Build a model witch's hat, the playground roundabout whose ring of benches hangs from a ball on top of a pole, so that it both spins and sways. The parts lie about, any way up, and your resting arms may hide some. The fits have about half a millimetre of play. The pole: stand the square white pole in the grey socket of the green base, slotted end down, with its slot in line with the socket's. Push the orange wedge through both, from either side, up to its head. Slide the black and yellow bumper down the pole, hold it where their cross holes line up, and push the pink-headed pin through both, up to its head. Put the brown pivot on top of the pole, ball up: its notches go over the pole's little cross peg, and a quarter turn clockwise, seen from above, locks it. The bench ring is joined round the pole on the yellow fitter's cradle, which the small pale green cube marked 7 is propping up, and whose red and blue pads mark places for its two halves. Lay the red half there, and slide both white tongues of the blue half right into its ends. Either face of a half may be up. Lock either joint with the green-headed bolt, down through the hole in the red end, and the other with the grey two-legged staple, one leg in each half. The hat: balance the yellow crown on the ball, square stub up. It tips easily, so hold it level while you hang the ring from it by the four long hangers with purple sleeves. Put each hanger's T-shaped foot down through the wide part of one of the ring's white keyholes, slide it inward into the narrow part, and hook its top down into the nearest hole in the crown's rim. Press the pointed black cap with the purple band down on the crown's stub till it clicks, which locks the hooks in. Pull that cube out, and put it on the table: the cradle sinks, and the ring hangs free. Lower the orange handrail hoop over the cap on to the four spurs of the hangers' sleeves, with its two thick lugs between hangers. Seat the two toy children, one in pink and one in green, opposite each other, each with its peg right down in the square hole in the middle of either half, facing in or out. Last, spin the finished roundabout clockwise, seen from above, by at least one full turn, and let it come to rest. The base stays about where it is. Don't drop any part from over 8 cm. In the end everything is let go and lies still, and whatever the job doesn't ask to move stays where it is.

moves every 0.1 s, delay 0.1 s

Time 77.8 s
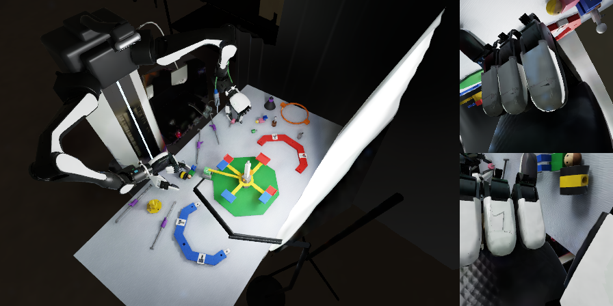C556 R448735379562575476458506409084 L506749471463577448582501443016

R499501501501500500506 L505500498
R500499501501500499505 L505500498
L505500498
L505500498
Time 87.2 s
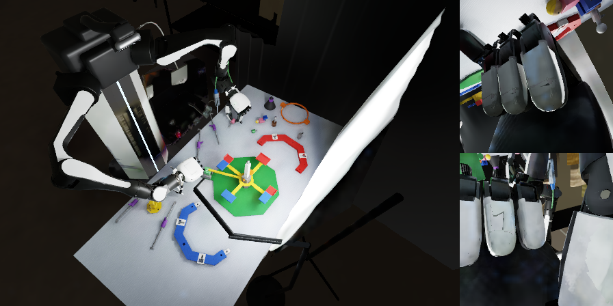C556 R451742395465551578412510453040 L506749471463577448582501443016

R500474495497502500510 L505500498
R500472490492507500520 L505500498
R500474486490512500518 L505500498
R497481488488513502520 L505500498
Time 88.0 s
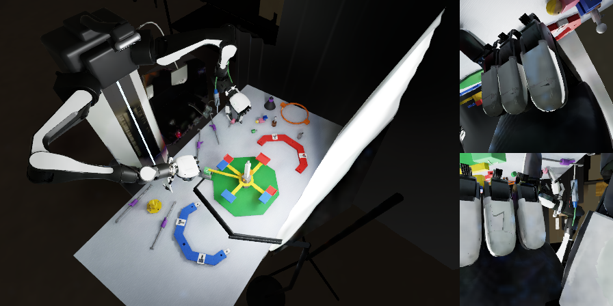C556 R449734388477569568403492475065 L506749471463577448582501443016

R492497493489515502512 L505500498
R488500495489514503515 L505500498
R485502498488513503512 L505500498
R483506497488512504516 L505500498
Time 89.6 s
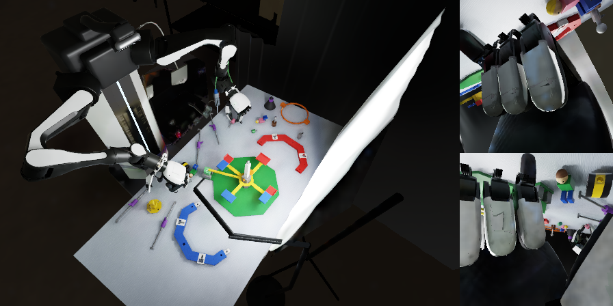C556 R437741375490591539404480521088 L506749471463577448582501443016

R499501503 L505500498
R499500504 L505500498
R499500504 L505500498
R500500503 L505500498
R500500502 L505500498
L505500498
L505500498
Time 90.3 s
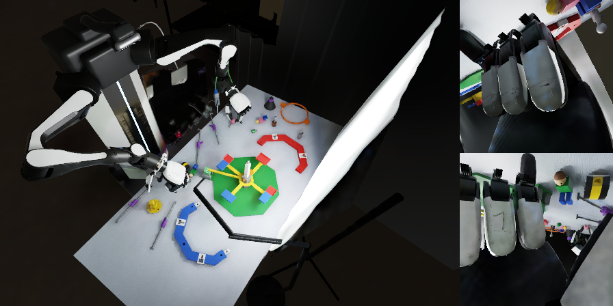C556 R437741376489591540404480521088 L506749471463577448582501443016

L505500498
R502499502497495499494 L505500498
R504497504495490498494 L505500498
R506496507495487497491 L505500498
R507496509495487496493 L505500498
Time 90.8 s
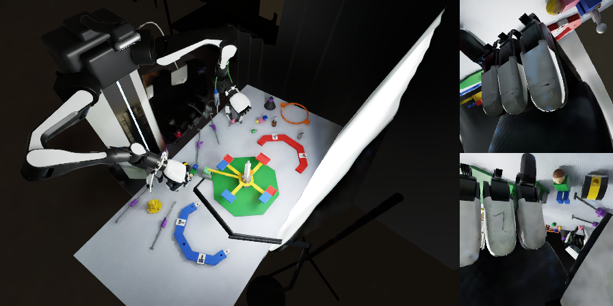C556 R438741376488593535403482514086 L506749471463577448582501443016

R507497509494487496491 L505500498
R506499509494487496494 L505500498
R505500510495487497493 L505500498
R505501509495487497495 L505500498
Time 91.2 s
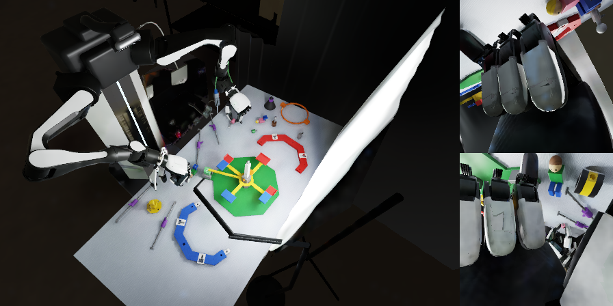C556 R441739378489596524401489498078 L506749471463577448582501443016

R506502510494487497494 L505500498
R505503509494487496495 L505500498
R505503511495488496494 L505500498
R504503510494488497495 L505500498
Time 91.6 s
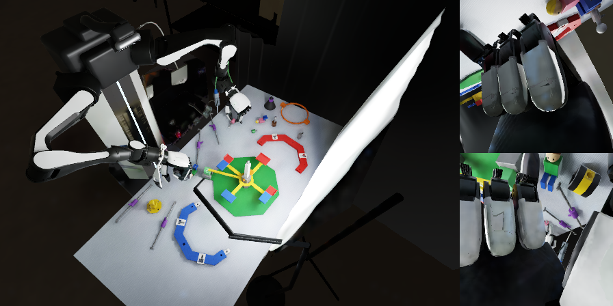C556 R444739381491599513402494480071 L506749471463577448582501443016

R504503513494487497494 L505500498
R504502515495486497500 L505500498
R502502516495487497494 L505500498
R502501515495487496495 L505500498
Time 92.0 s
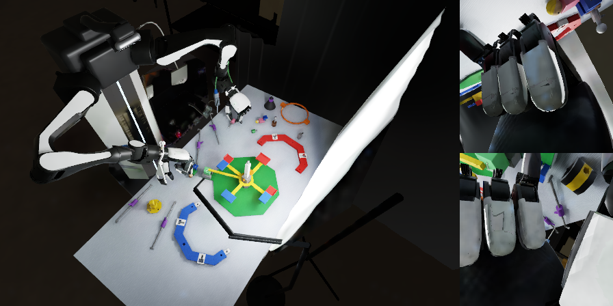C556 R446739386494600504407496464065 L506749471463577448582501443016

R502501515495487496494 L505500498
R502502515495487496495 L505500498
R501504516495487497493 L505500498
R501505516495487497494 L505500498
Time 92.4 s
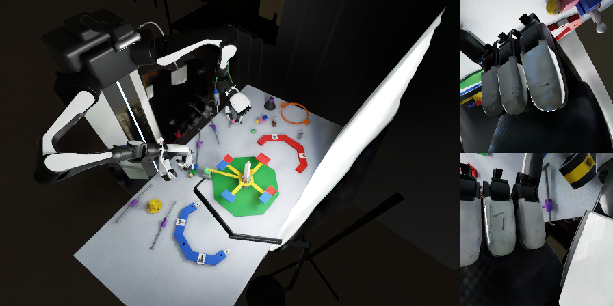C556 R448739391502600495415499448059 L506749471463577448582501443016

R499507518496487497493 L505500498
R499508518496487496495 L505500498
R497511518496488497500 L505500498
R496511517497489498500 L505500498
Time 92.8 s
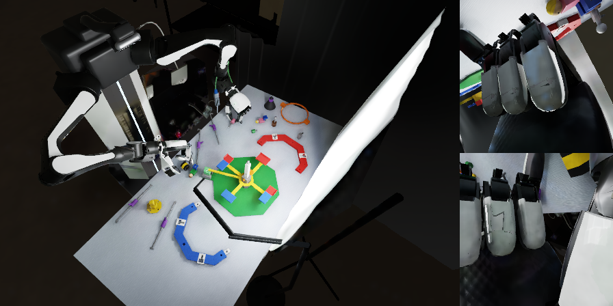C556 R449740397509599489425499433052 L506749471463577448582501443016

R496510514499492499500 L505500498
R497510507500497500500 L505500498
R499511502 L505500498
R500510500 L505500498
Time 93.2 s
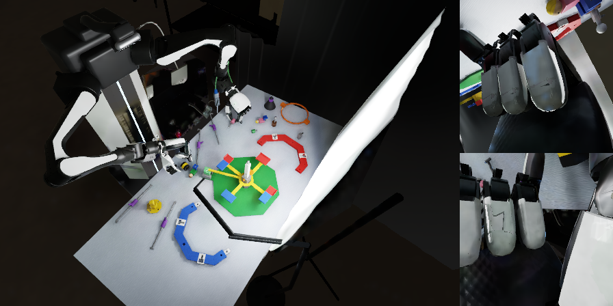C556 R448744401512599488432499427052 L506749471463577448582501443016

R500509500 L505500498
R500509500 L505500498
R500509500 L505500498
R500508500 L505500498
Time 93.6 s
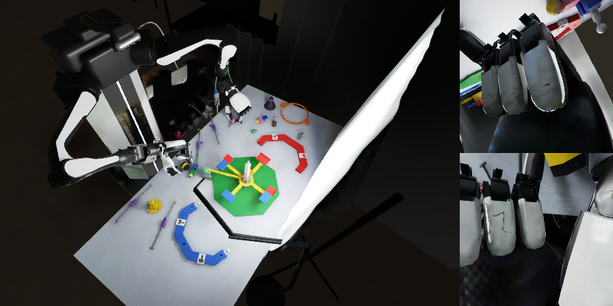C556 R448747401512599488432499427052 L506749471463577448582501443016

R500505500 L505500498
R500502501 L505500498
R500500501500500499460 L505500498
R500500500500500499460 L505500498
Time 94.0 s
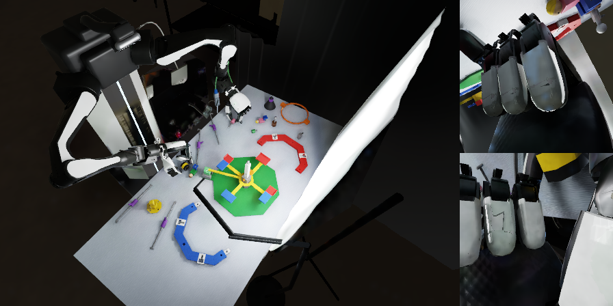C556 R448748401512599488432499427045 L506749471463577448582501443016

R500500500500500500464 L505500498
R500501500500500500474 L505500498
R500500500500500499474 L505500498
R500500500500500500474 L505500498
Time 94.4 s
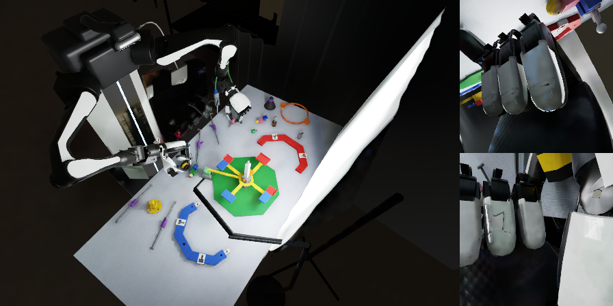C556 R448748401512598488432499427030 L506749471463577448582501443016

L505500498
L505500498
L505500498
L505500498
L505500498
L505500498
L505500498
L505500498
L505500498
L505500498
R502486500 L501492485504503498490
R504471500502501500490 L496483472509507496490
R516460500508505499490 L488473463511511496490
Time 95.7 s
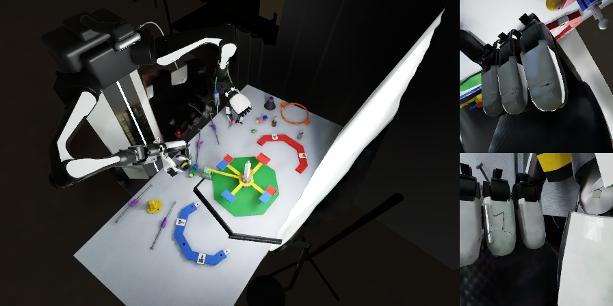C556 R447747402510599489431499427030 L506748469463580452581501441016

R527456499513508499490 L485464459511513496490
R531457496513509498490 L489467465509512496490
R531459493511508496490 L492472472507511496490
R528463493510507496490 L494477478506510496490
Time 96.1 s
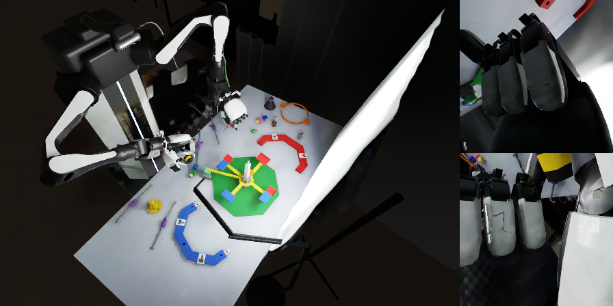C556 R455733403508600505425510435030 L501738455462588472569506428016

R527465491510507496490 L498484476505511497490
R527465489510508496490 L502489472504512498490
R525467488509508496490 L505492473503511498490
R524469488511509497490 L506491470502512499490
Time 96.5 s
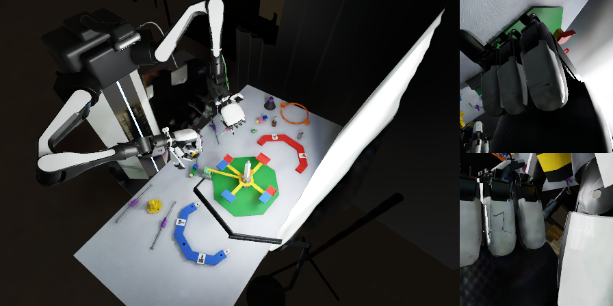C556 R463721401511597520419521445030 L500733446463592486556510418016

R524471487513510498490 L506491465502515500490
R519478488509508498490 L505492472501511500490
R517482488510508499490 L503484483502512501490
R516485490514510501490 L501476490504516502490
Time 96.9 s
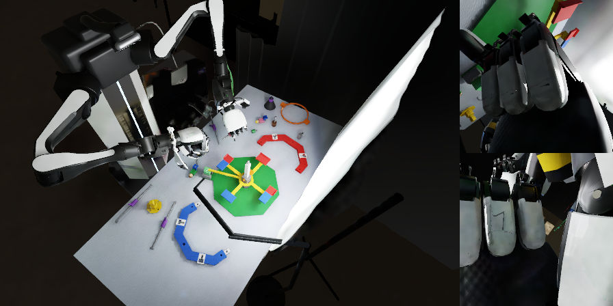C556 R470713398514593534414529459030 L502729435463593495541512409016

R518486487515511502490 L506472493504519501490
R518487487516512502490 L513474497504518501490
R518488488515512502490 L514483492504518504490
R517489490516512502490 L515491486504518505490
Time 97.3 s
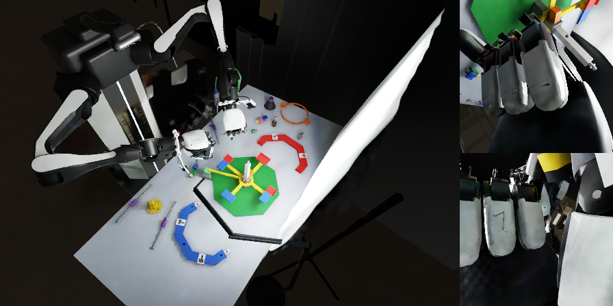C556 R475709393516584551407531479030 L504721433462592512515519403016

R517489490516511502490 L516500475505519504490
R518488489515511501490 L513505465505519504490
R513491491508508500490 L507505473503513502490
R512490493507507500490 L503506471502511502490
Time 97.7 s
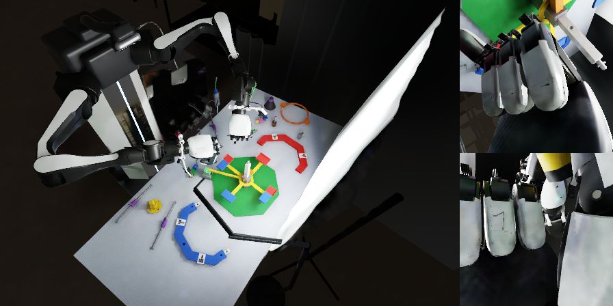C556 R480705390522573565405530499030 L510720425464589526491525403016

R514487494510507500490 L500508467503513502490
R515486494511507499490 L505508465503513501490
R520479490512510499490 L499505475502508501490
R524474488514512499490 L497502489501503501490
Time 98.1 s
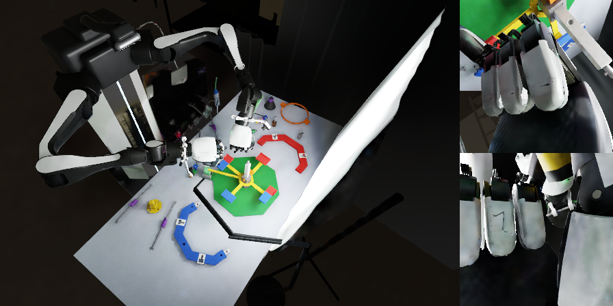C556 R485701388528564572405528512030 L511723414467588535476528407016

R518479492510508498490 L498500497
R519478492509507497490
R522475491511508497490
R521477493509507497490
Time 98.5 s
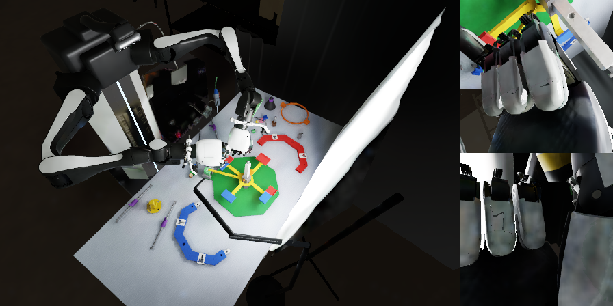C556 R492694384537551577407526527030 L510723412467587536474528408016

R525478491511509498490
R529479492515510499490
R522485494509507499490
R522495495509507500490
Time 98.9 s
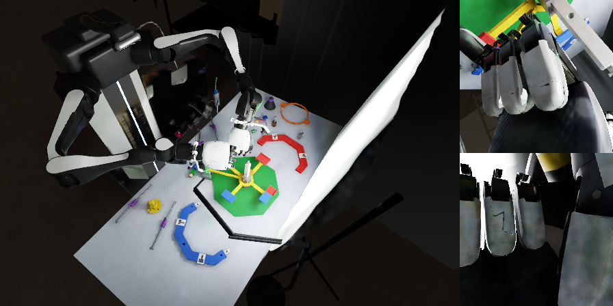C556 R500686381547538580412522542030 L510723412467587536474528408016

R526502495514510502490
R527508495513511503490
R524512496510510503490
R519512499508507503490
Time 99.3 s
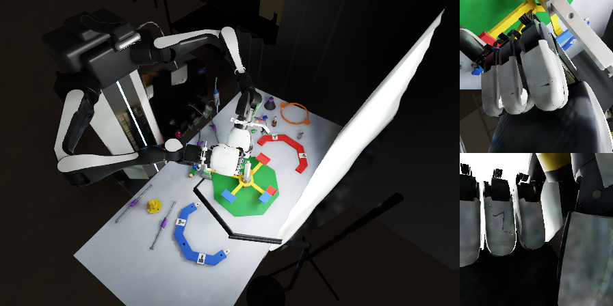C556 R509686378557525578418512556030 L510723412467587536474528408016

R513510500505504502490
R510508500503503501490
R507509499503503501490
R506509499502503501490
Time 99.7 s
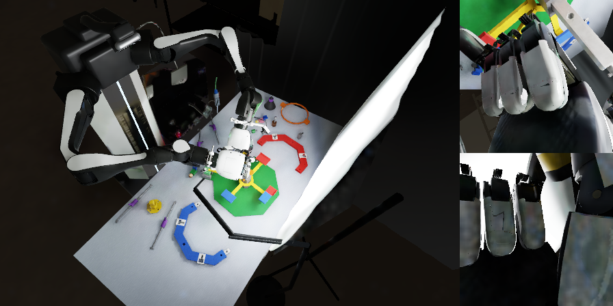C556 R514689378561519577421505561030 L510723412467587536474528408016

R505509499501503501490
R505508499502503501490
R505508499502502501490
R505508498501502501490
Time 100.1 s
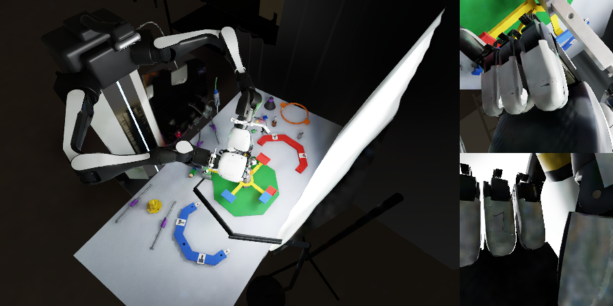C556 R515692378563517575423503564030 L510723412467587536474528408016

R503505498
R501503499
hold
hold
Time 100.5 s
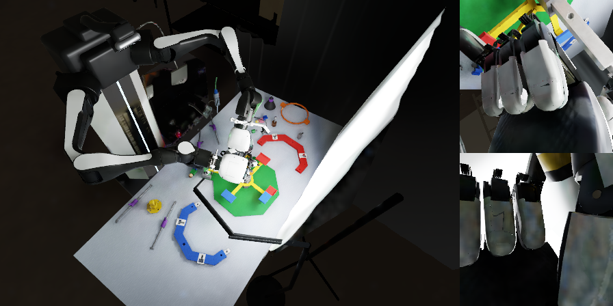C556 R516694377564517575424502565030 L510723412467587536474528408016

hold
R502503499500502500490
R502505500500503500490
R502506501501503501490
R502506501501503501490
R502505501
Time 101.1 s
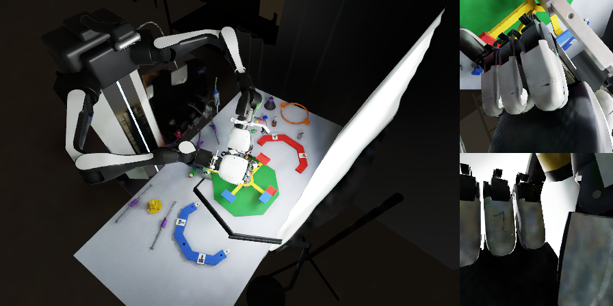C556 R517695377567517572426501568030 L510723412467587536474528408016

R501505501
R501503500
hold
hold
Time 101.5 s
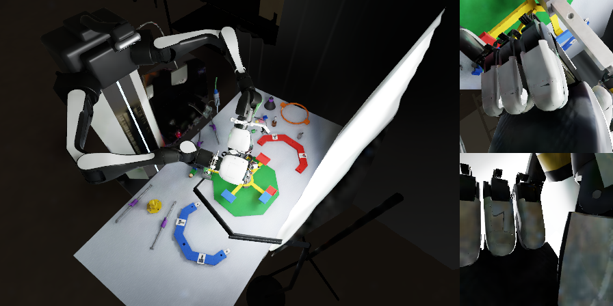C556 R517696377567517572427500568030 L510723412467587536474528408016

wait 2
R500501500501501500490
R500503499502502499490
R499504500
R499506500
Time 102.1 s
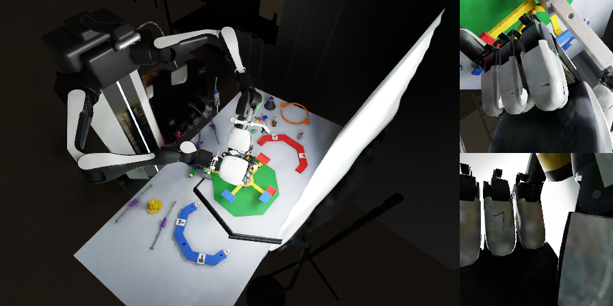C556 R518697377569515571428500570030 L510723412467587536474528408016

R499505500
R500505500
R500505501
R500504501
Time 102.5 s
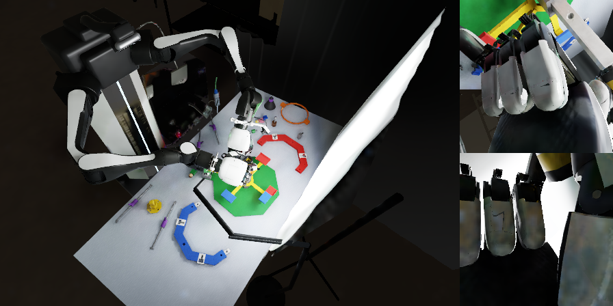C556 R517698377569515571428500570030 L510723412467587536474528408016

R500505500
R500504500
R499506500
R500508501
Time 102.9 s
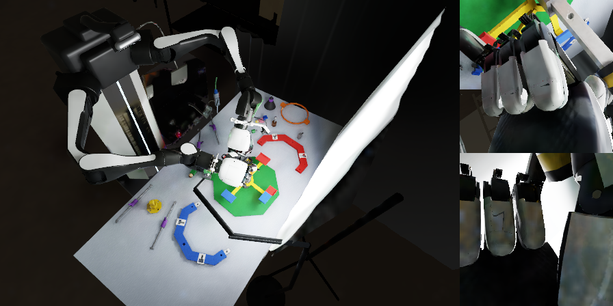C556 R517700377569515571428500570030 L510723412467587536474528408016

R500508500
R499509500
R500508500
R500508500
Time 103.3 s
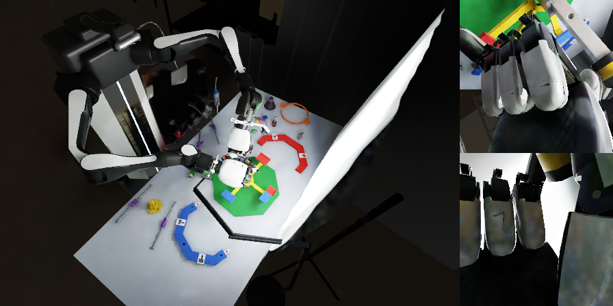C556 R517702377569515571428500570030 L510723412467587536474528408016

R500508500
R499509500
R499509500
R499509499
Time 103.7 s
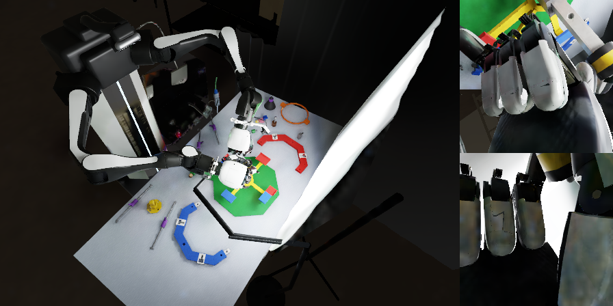C556 R517705377569515571428500570030 L510723412467587536474528408016

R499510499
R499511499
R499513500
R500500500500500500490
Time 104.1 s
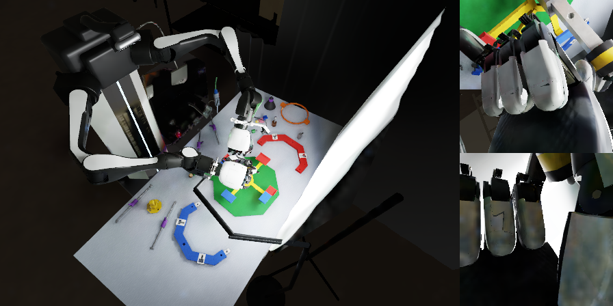C556 R518705377569513571428501569030 L510723412467587536474528408016

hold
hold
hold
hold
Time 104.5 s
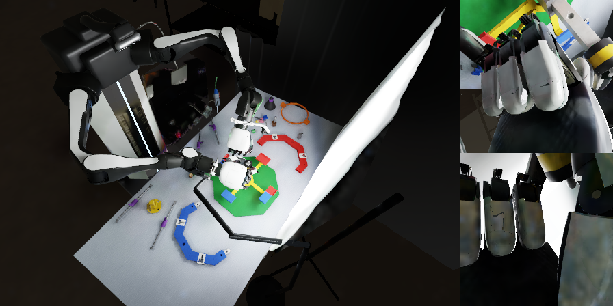C556 R518706377569514571428501569030 L510723412467587536474528408016

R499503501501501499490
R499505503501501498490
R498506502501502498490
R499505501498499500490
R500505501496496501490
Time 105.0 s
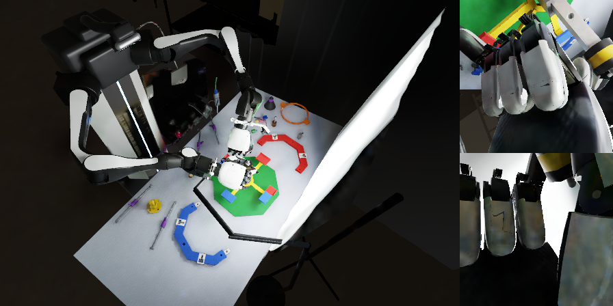C556 R517706377570512570429503570030 L510723412467587536474528408016

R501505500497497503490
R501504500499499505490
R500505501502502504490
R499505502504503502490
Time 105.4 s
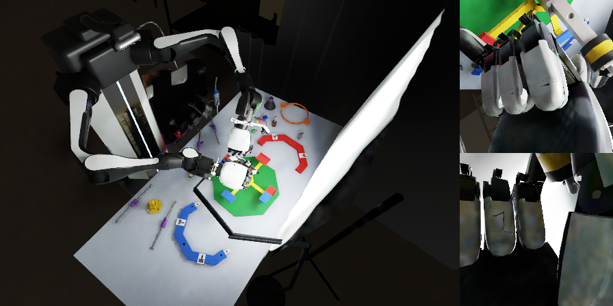C556 R518708377568516572427501569030 L510723412467587536474528408016

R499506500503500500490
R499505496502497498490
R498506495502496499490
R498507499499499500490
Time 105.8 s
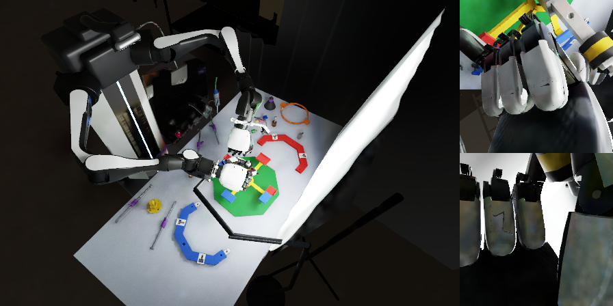C556 R518708377568512573427500568030 L510723412467587536474528408016

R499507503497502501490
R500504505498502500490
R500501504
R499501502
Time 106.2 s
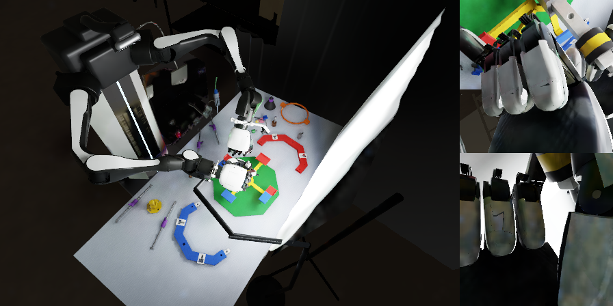C556 R517710377569514571428501569030 L510723412467587536474528408016

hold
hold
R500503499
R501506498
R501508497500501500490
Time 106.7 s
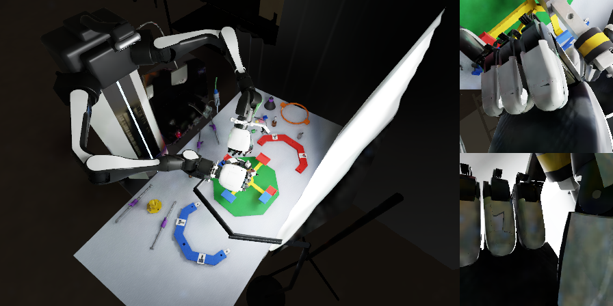C556 R517711377569514571428501569030 L510723412467587536474528408016

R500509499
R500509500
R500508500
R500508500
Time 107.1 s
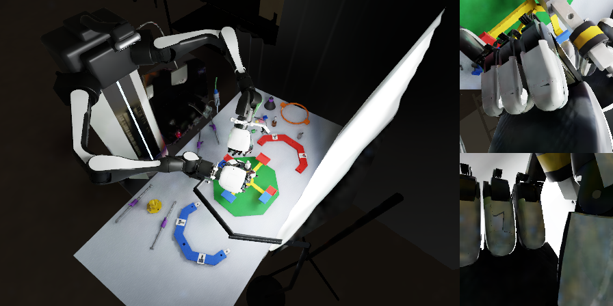C556 R517713377569513571428501570030 L510723412467587536474528408016

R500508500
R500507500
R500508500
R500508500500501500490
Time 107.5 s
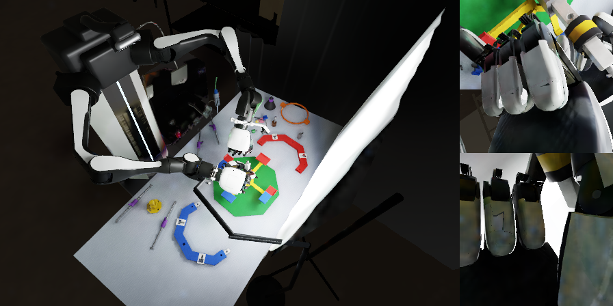C556 R517716377569513571428501570030 L510723412467587536474528408016

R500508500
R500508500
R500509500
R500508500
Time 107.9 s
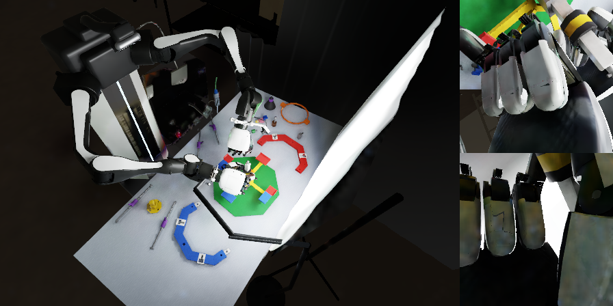C556 R517718377570513571429500570030 L510723412467587536474528408016

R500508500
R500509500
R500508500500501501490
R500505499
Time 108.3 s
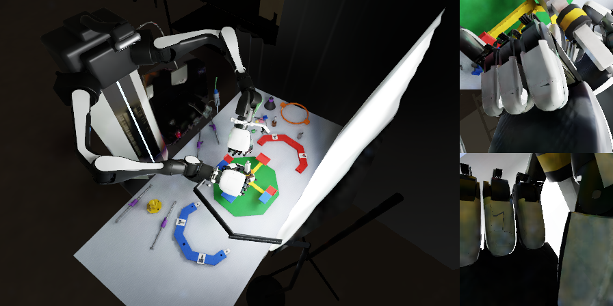C556 R517721377570513571429500570030 L510723412467587536474528408016

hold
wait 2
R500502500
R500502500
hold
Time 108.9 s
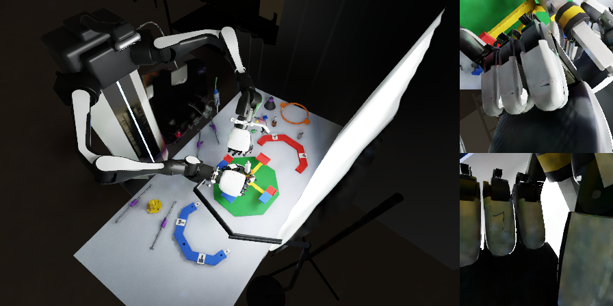C556 R517722377570513570429500571030 L510723412467587536474528408016

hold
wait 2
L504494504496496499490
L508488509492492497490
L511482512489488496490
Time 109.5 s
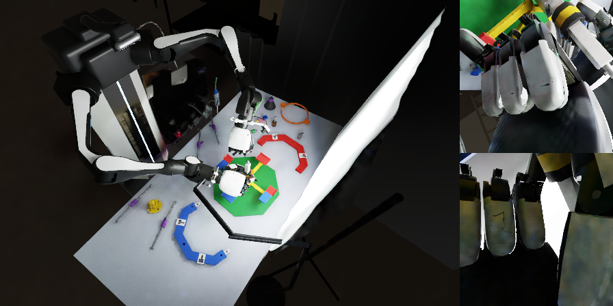C556 R517722377570513570429500571030 L511722412467589532477525406016

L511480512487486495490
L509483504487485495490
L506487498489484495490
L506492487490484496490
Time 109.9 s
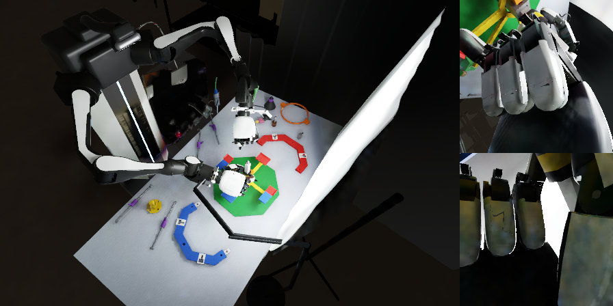C556 R517722377570513570429500571030 L515715414468594510497510401016

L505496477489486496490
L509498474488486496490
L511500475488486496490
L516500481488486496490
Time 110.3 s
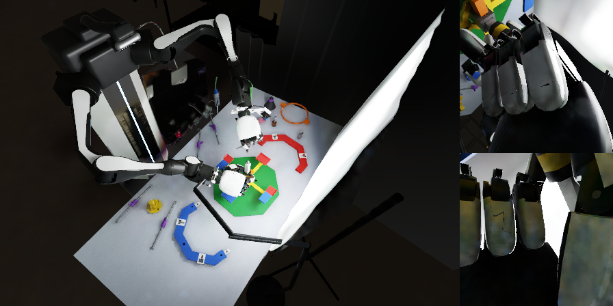C556 R517722377570513570429500571030 L519713407473595488519494402016

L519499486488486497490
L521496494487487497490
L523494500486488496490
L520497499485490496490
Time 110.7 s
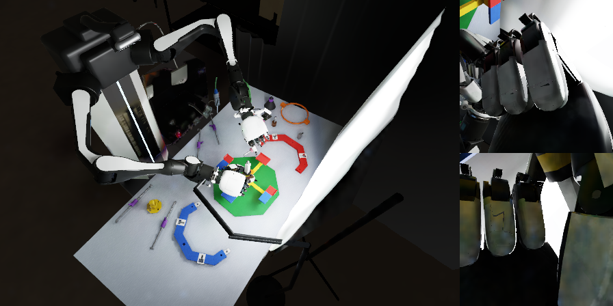C556 R517722377570513570429500571030 L526712401479592466537476410016

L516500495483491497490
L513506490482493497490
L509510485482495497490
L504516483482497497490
